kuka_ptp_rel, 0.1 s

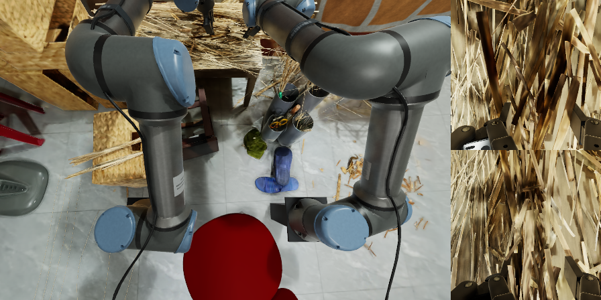R joints -72 -138 -65 -54 112 -69, 799 -85 503, 8 42 -90, 100 -5 7, 55. L joints -94 -139 -58 -69 80 -95, 804 64 505, 7 -17 -98, 100 -1 7, 58. Camera 82 14 1183, 24 -1 -97, 0 -100 1

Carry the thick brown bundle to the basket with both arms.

R: PTP_REL {A1 0.39, A2 0.43, A3 -0.73, A4 0.49, A5 -0.12, A6 0.48}
R: GRIP(14.8)
L: PTP_REL {A1 0.21, A2 0.81, A3 -1.44, A4 0.76, A5 0.16, A6 -0.01}
L: GRIP(17.2)
